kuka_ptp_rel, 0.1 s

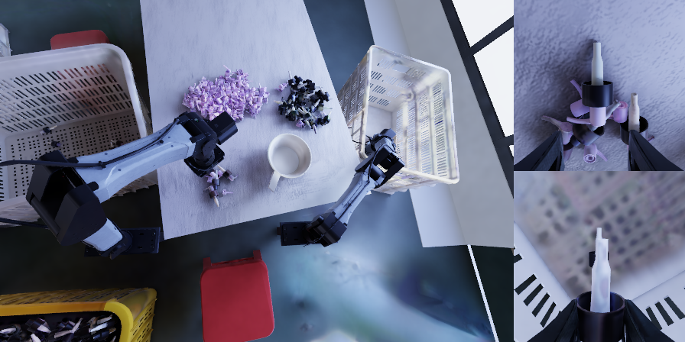R joints -47 182 144 -40 3 -2, 384 -730 189, 12 -19 -97, -71 -70 5, 29. L joints -49 108 84 -66 1 -91, 227 47 500, -2 -1 -100, 67 -74 0, 44. Camera 29 -15 1157, 26 -15 -95, -4 -99 14

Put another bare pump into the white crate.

R: PTP_REL {A1 0.02, A2 0.28, A3 0.35, A4 -0.22, A5 0.03, A6 -0.02}
R: GRIP(18.7)
L: PTP_REL {A1 -0.04, A2 -0.04, A3 -0.10, A4 0.07, A5 0.01, A6 -0.03}
L: GRIP(44.5)
